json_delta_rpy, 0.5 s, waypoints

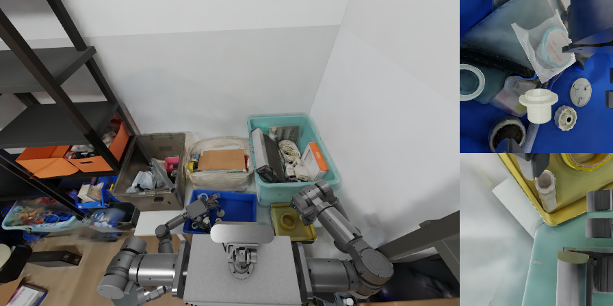R 367 -381 155, 20 -41 -89, -93 -38 -3, 57, tips -59 -59 141, -74 -125 141, -50 -144 139, -6 -90 64. L 352 196 65, -22 -21 -95, 88 -46 -10, 118, tips -61 51 145, -88 182 129, -68 210 123, -11 105 32. Camera -111 8 1214, 66 5 -75, 3 -100 -3

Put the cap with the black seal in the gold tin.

{"right": {"position": {"x": -1.0, "y": -0.8, "z": -1.8}, "rotation": {"roll": -0.2, "pitch": 0.1, "yaw": -0.1}, "grip": 0.48, "thumb": {"thumb_x": 0.0, "thumb_y": -0.4, "thumb_z": -0.3}, "index": {"index_x": 0.1, "index_y": 0.2, "index_z": -0.1}, "middle": {"middle_x": 0.1, "middle_y": 0.2, "middle_z": -0.1}, "ring": {"ring_x": 0.0, "ring_y": -0.1, "ring_z": 0.3}}, "left": {"position": {"x": 0.6, "y": 0.4, "z": -4.2}, "rotation": {"roll": -0.2, "pitch": -0.5, "yaw": 0.0}, "grip": 0.94, "thumb": {"thumb_x": 0.1, "thumb_y": 0.5, "thumb_z": -0.2}, "index": {"index_x": 0.4, "index_y": -0.6, "index_z": 0.1}, "ring": {"ring_x": 0.0, "ring_y": 0.0, "ring_z": -0.1}}}
